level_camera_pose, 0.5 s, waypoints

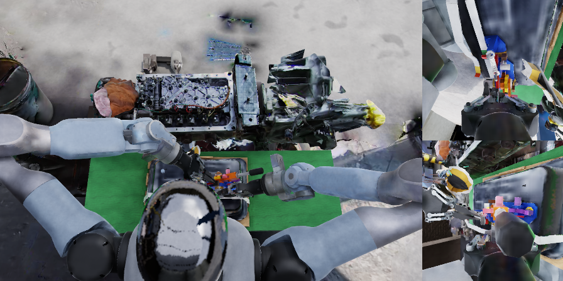R 47 1093 254, -79 61 -3, 61 79 3, 30. L 20 1053 290, 68 68 -27, 20 18 96, 5. Camera 1726, 1 92 38, 100 -1 0
R512773314421561497561579503030 L505763322568568473520518596005

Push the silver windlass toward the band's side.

R511773310420560495560580503000 L505763320568568473520519596005
